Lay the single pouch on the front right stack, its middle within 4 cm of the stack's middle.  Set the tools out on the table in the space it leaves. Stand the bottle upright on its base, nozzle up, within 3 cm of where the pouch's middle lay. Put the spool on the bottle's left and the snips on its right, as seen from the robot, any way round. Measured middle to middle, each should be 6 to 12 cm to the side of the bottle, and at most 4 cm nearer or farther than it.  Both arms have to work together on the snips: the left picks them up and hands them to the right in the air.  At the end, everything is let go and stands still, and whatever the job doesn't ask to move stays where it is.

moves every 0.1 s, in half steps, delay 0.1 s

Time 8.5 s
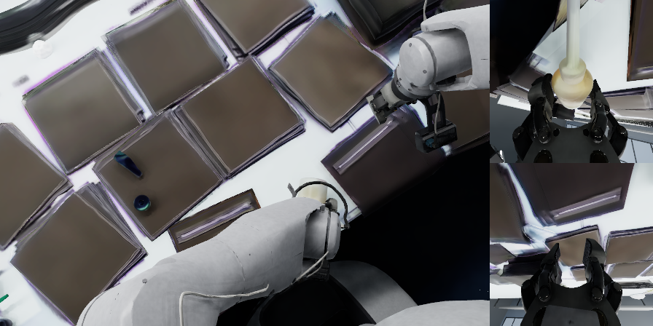C579 R574713317500600500409500459045e621590294 L537731270518595525402515514066e477614226

L504480501
L503490503
hold
hold
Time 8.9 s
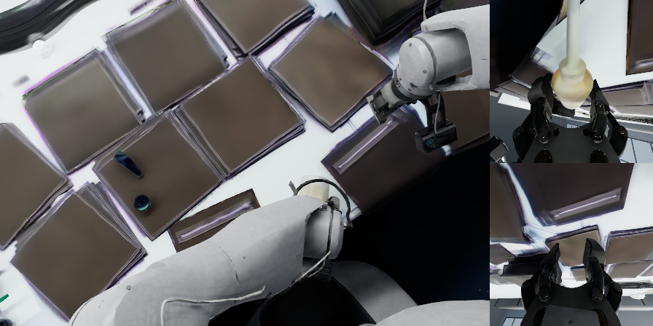C579 R574713317500600500409500459045e621590294 L537728270518595525402515514066e474612225

L497496500498496496490
L494494498495494493490
L487490494492488488490
L482486493490482481490
L475486492488476477490
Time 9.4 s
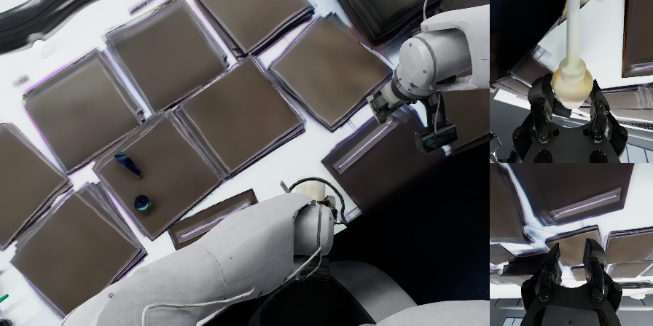C579 R574713317500600500409500459045e621590294 L534726269524595522403524505066e469613222

L473484488486474476490
L473484488485474474490
L474482491485474474490
L472482493486472476490
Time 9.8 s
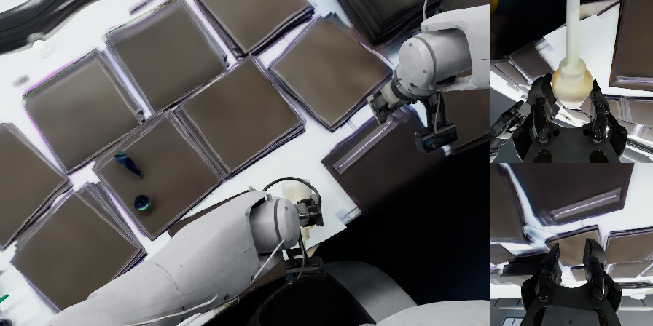C579 R574713317500600500409500459045e621590294 L529723266537591517410540484066e459614215

L472482493486472476490
L473484488485474474490
L472484490485474474490
L471484491486474476490
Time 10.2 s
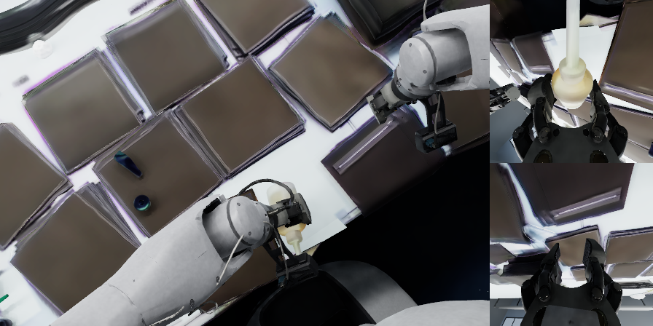C579 R574713317500600500409500459045e621590294 L524720264550585516423552462066e451616206

L471486491486474476490
L470492489485472474490
L470496489485472474490e471528450
L470500486486474476490
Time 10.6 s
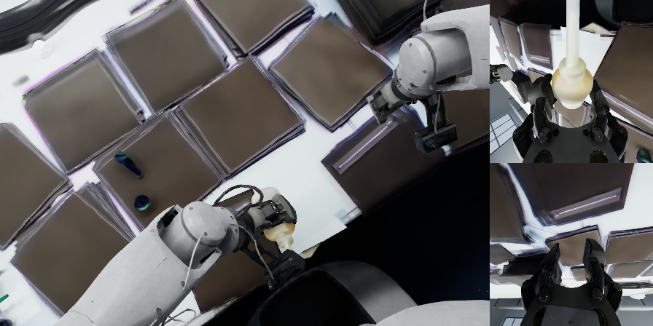C579 R574713317500600500409500459045e621590294 L518718261561577517442558443066e444619197

L471500484486474476490
R490504490 L470500483485472474490
R482506480 L470500486485472474490
R466512459 L472502487487476479490
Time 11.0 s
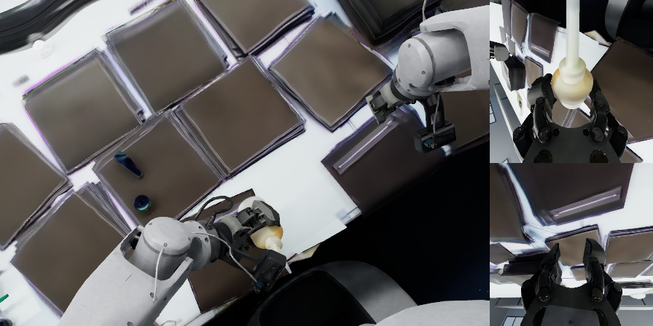C579 R572713316500600501409500460045e620590294 L512718258570568522465560428066e440624188

R455516447 L473500488488478480490
R458516450 L481500492491482485490
R458516450 L482500493493484486490
R454518446 L484498492493484484490
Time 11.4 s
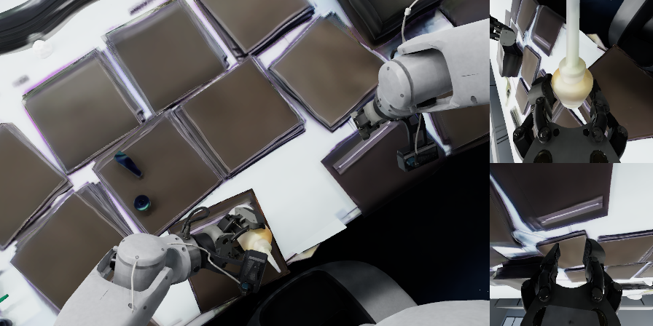C579 R564715308500600501408500460045e615593296 L508718256575561527482557420066e438627182

R450520438 L479500491490484484490
R468514458 L487502494493488489490
R468514458 L487500494495488491490e496514476
R457516452 L485498493493486486490
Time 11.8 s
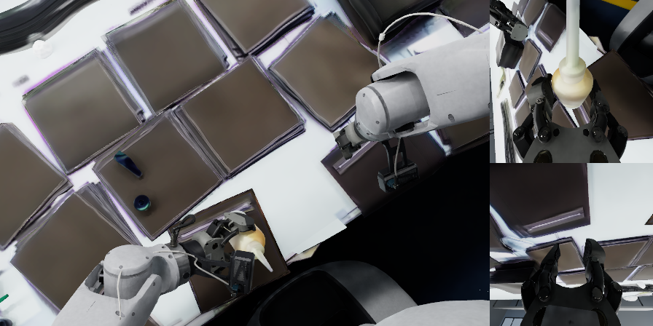C579 R556718299500600501408500460045e608596298 L505718254577556531495554416065e438629178

R450518438 L481500492491484482490
R468514458e450502501 L487500494493488489490
R468514458e446500497 L485500493495488491490
R462514455 L485498493493486486490
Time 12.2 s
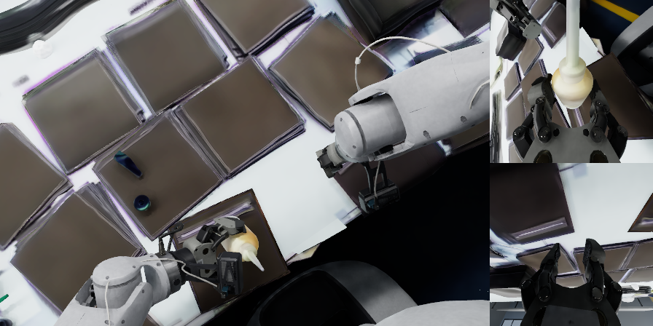C579 R548721290500600500408500460045e600599299 L502718252579550536508549413065e437631174

R451518444 L482502490490484484490
R466514459 L487500494493488489490
R466514459e446504490 L487500494495488491490
R457514454e435504485 L482498493493486486490
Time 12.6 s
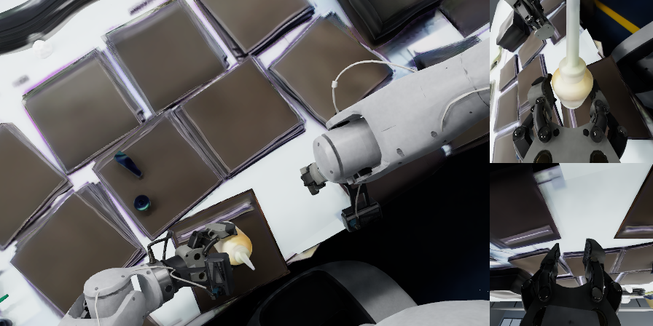C579 R539723281500600500408500460045e590601298 L499718251579545541520543412065e437632170

R452518445 L480500489490484484490
R468514460 L485500493493488489490
R469514459 L487500494493488489490
R460516454e441510477 L482498493493484486490
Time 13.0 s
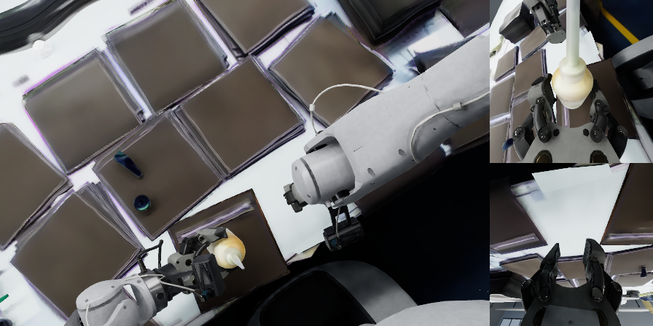C579 R532726274500600501408500460045e579603295 L496718249579541546533536412065e437633167

R449518442e429512470 L479502491491482485490
R468512463 L488502493493490489490
R470520465 L486500491493488486490
R465526464 L481498492493482484490
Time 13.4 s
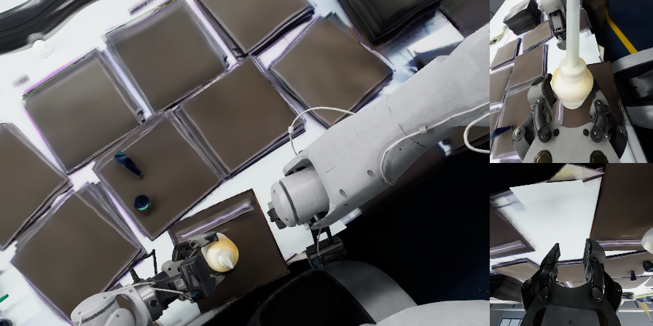C579 R524729266500600501408500460045e569606291 L493718248578536552544527415065e437634164

R463528459e449520471 L479502488491484485490
R471528469e456516472 L480500489491486485490
R480526481 L481500492491484485490
R487524484 L484502492492486488490e503510477
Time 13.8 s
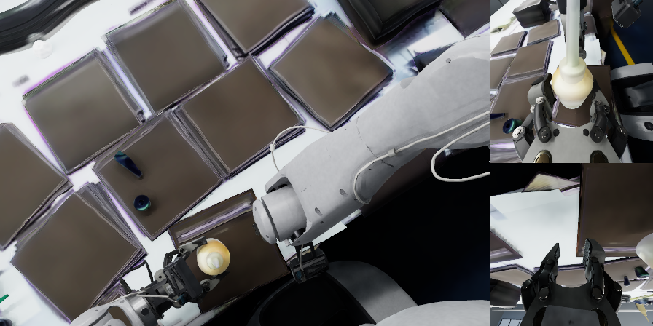C579 R518734260500600500409500459045e562610287 L489718246575531559556516419065e437635160

R490520487 L488500493493490489490e504508480
R495512491 L490498500497492495490
R496510492e485498487 L490498497498492493490
R497510495e483496486 L490498497496490492490
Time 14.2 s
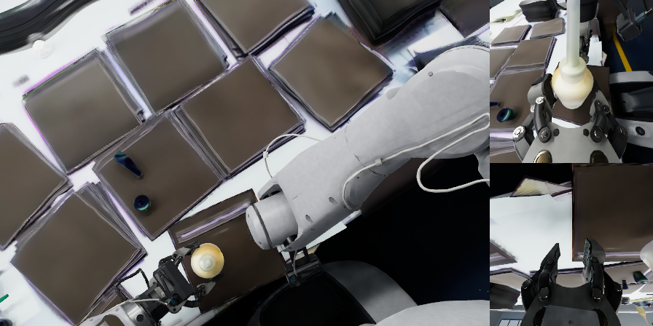C579 R516737258500600500409500460045e560612285 L487718245573529562562510422065e437636157

R497508497 L489502494495490491490
R496506499 L489500494495492491490
R498506496 L491498495495494493490
R501504496 L490500497497494495490
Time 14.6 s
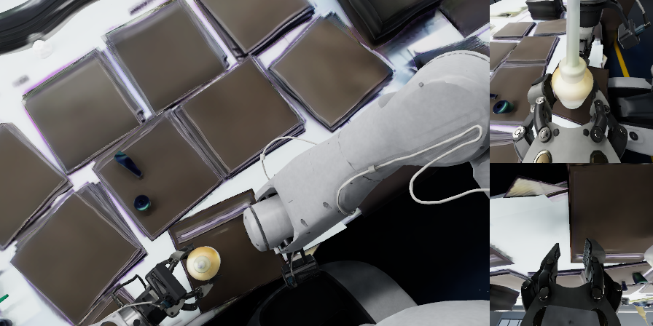C579 R515738258500600500409500459045e558612284 L485718243571527565567504426065e437636155

R501502496 L491500498496492492490
L494500498498494496490
hold
hold
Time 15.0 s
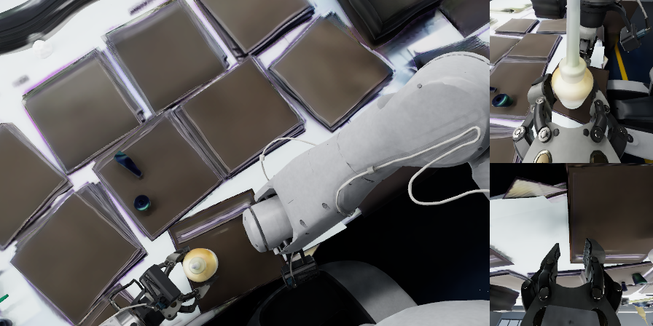C579 R515738258500600500409500459045e557613284 L483718243569526567570501428065e438636154

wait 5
R500506500498500499500
R500510500
R499512502
R500514500
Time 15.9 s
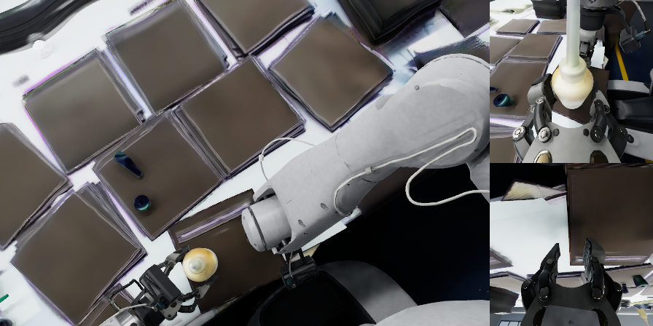C579 R515740257501600499409500459045e557614283 L483718243569526567570501428065e438636154

R500514500
R502514501
R502514501
R502514501
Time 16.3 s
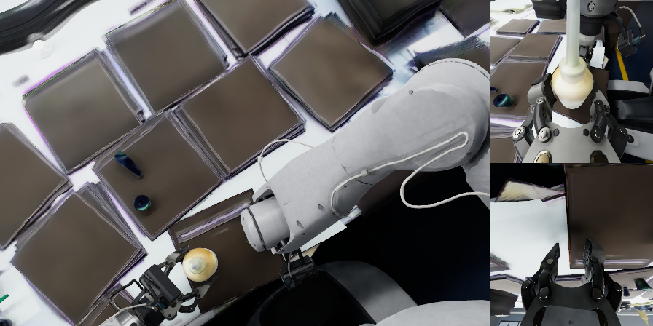C579 R515742257501600499409500459045e557616283 L483718243569526567570501428065e438636154

R500500500
R500500500
hold
hold
R500500500500500500460
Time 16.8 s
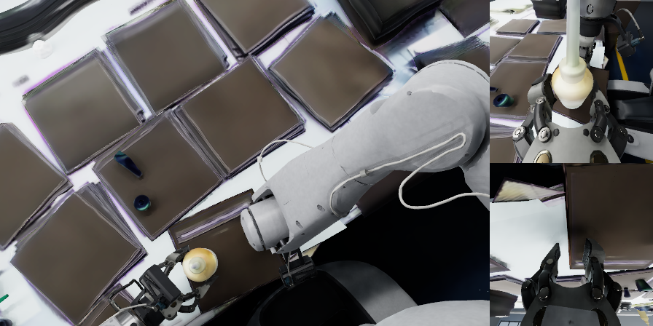C579 R515742257501600499409500459045e556616283 L483718243569526567570501428065e438636154

R500500500500500500460
R506502502501500498468
R502498501499500502485
R499498502499500502492
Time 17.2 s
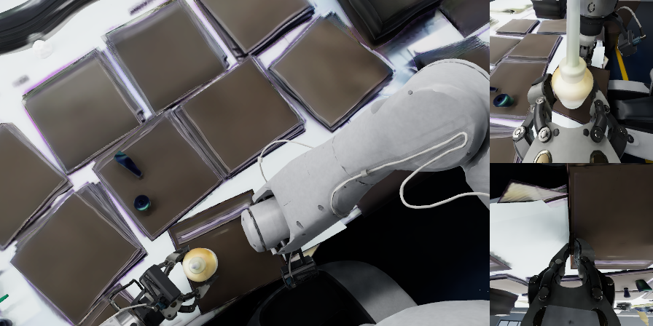C579 R515742257501600499409501459009e557616283 L483718243569526567570501428065e438636154

R500498503500500500492
R500498503500500500492
R500492503
R499486502
R502476504
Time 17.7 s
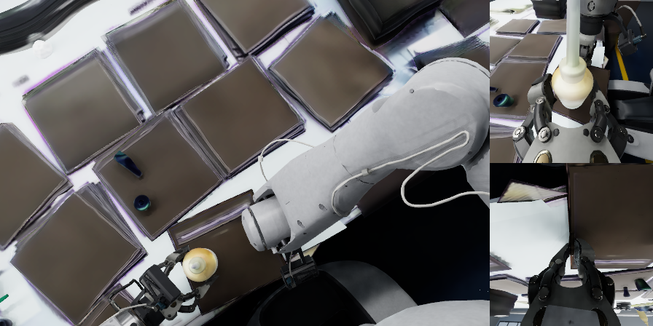C579 R515741257501600499409501459009e557615284 L483718243569526567570501428065e438636154

R503466505
R502476507
R499490504
hold
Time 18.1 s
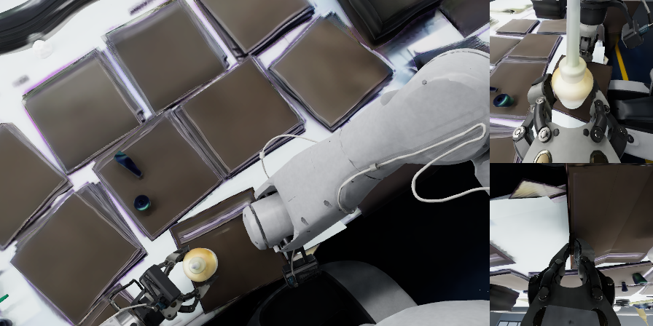C579 R516737258501600499409501459009e558612284 L483718243569526567570501428065e438636154

hold
hold
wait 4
R508490506 L503500503
R518482512 L507502504
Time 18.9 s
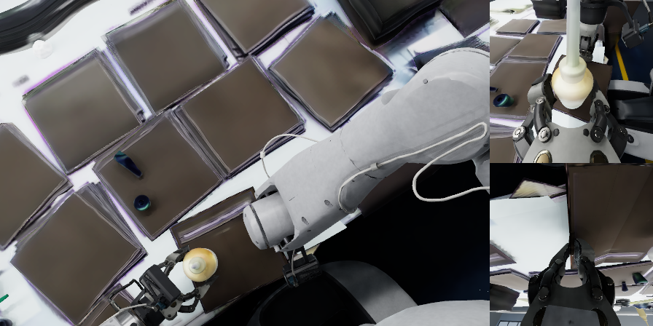C579 R516736258501600499409501459009e560610285 L484718243569527567570501428065e438636154

R534470525502496501492 L514504509
R547464534502494501492 L520506514
R546468533 L520504514
R547476534500496500492 L518504512
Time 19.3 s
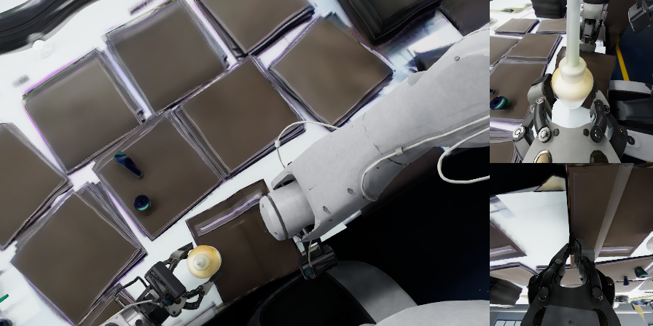C579 R524730263500600500410500456009e566603288 L486719245569527567570501428065e438637156

R558482537500494500492 L520506514
R565484541501494498492 L523508513
R542490527 L516504508
R541496529 L514504509
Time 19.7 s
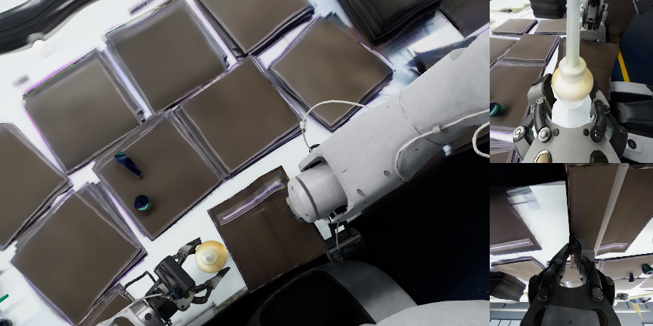C579 R534727270501600500412501452009e574598291 L490721247569527567570501428065e438639158

R553500533500496500492 L515504513
R567500542498494499492 L520506514
R548500529 L515504510
R547498531501498498492 L514506509
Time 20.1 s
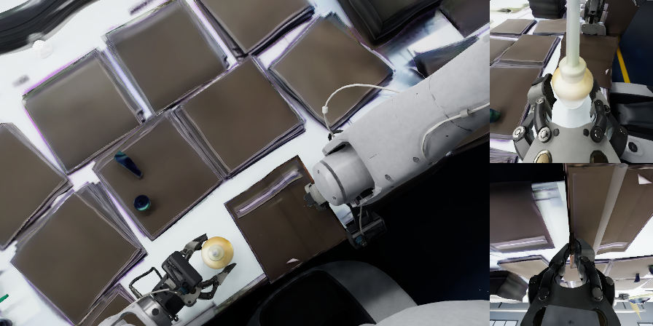C579 R543727275500600499414500449009e580595293 L492721249569526567570501428065e439640159

R556500533 L514508511
R568500540500496500492e555490512 L515508513500502497490
R548500529e544494510 L511506509
R547500528500500500492 L508506506
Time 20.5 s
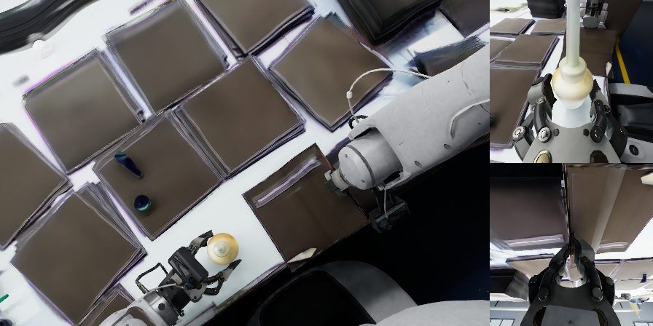C579 R554727283500600500415500447009e589592295 L495723251570526567569500428065e440642162

R556500533500496500492 L507508504
R568500540500496497492 L506508505e506514499
R547500528 L505506504
R545500530501498498492 L503508503
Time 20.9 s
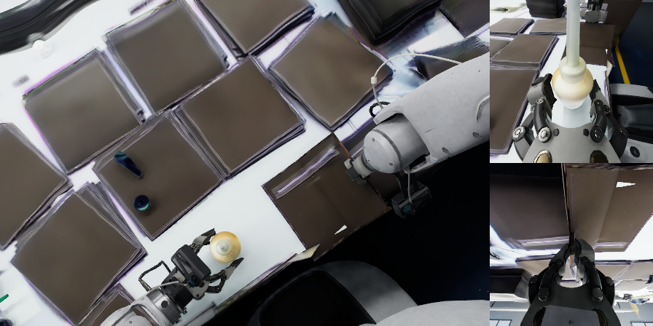C579 R564726289500600500417500444009e595590295 L496725251570526567569500428065e440644162

R556500536500494500492 L503510500
R569500542500496500492 L502510501
R550498531 L502506501
R549500532501498498492 L502504501
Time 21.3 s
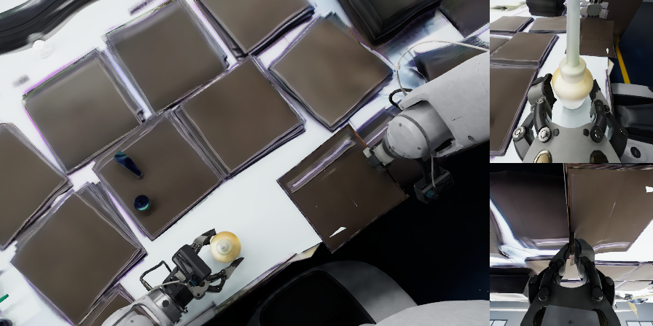C579 R575726295500600500419500441009e601588295 L496726251570526567569500428065e441645163

R555502537 L503502500
R568504543501496498492 L504502501
R544502528 L504502501
R544510528 L502502501500500500528
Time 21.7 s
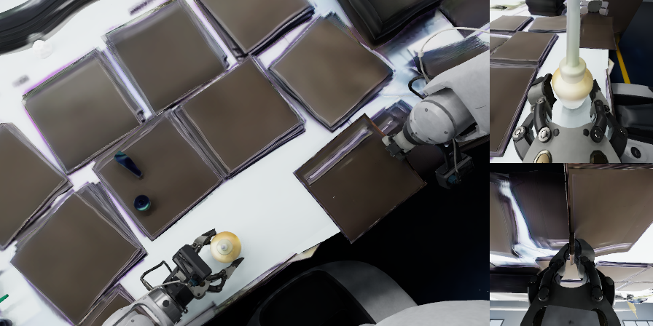C579 R584727301500600500421500438009e605587295 L496727251570526567569500428065e441646163

R549520535500498500492 L502500501500500500528
R554522535 L502500501500500500523
R545526527 L502500501500500500506
R536526522
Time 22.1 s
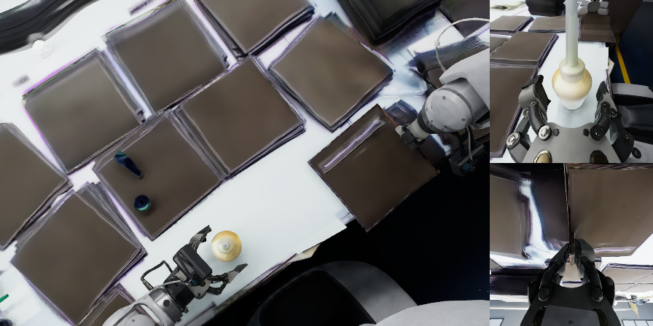C579 R592730308499600501422500438009e608590296 L496727251570526567569500428091e441646163

R532526518
R527522514
R519514508
R516512506
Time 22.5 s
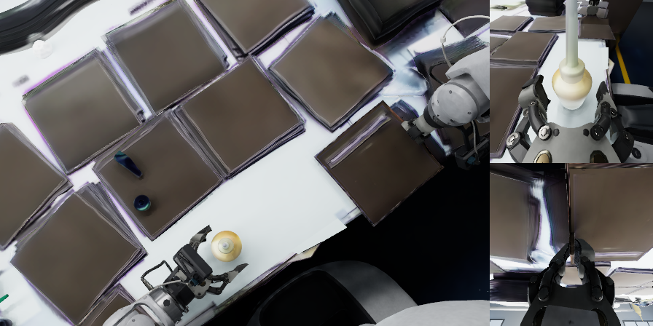C579 R597734311499600500422500438009e609594297 L496727251570526567569500428091e441646163

R513512506
R515512507
R513510506
R515510504
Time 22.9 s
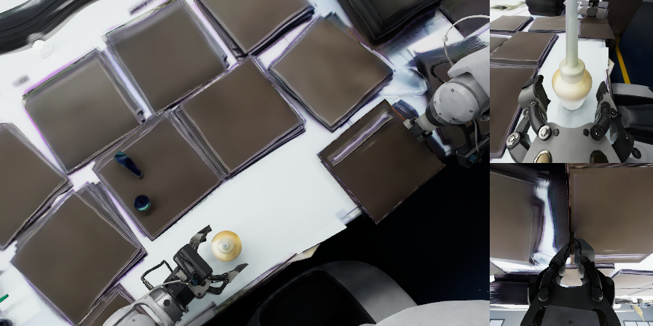C579 R598736313499600500422500438008e609595298 L496727251570526567569500428091e441646163

R513508503
R512508505
R510508503
R509506502500498497522
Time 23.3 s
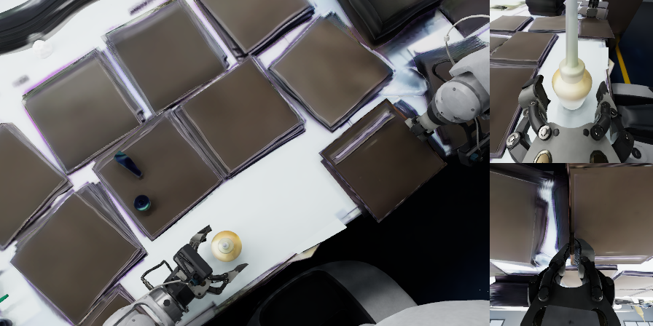C579 R600737314499600501422500438008e609596298 L496727251570526567569500428091e441646163

R506502499498498499522
R504502498500500500517
R504502501
R506502499
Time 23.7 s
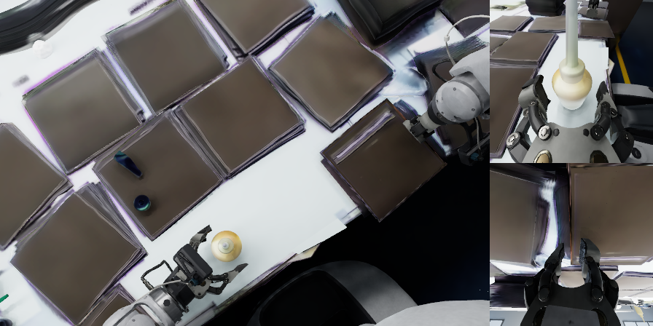C579 R600737314499600501422500438029e609597298 L496727251570526567569500428091e441646163

R504500498
hold
hold
hold
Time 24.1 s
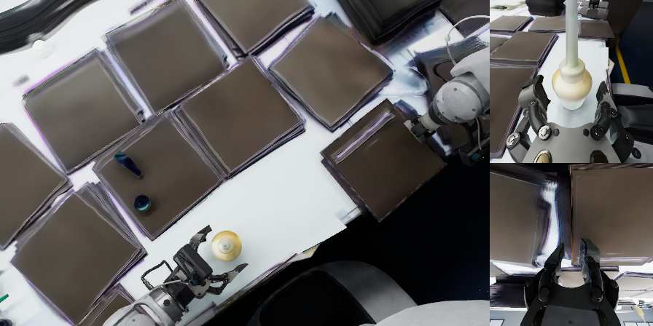C579 R600737313500600500422500438029e610596298 L496727251570526567569500428091e441645162

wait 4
R499486502 L489496491
R499472502 L480492481
R492454501497502500521 L460486467
R482442500494504501521 L448480460
R481452505499504502513 L454484467499498502500
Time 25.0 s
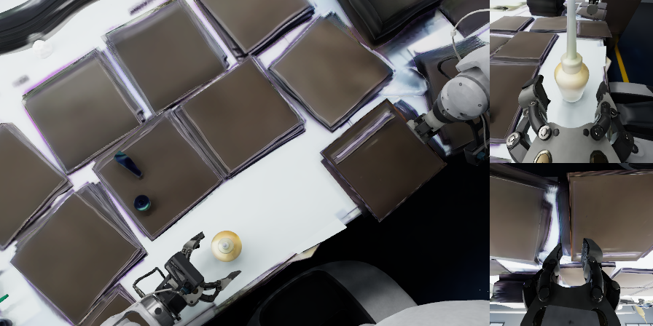C579 R600731312500600498421499439042e610592297 L491725247570526567569500428091e440643159

R465458502493512502500 L451482478495490503460
R448458491485520503500 L442476483492486504460
R452470502492512504500 L452482489495490503471
R449478502490512502500 L461484507492486506490e498480465
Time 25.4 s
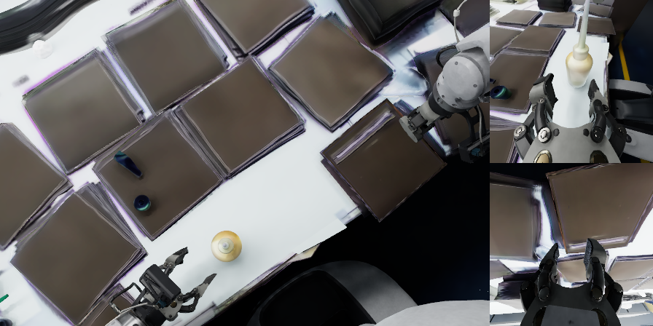C579 R592722311498600490415493448049e610586294 L480721242564530570574499433053e438637151

R438478493483520502500 L458482520487478510500e499476460
R443482497487516503500 L462478518492480506500
R445484494485516503500 L463478519492480506500
R436482489480522502500 L453480526487476510500
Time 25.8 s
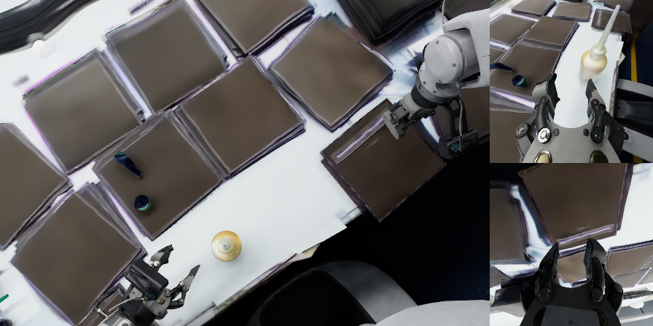C579 R581718309495598479409487462049e608587294 L473719246552540576583498445051e438633146

R446484497487518503500 L461478522489480507500
R445484494486516504500 L462476524489480507500
R436482489482522503500 L456480526487476510500
R444486495486518501500 L464478522492482506500
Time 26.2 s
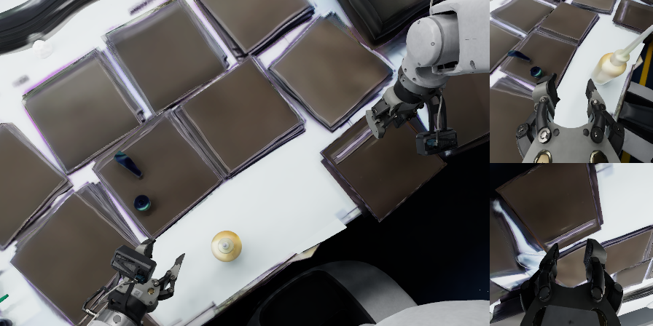C579 R569714307488594468404481479049e606589295 L464716251536551578591498460051e438629143

R447484492485516503500 L471484523492480504489
R436480489482522503500 L466490529489474504489
R445484494486516504500 L478486526495480503493
R445486491485516503500 L486494530494480501500
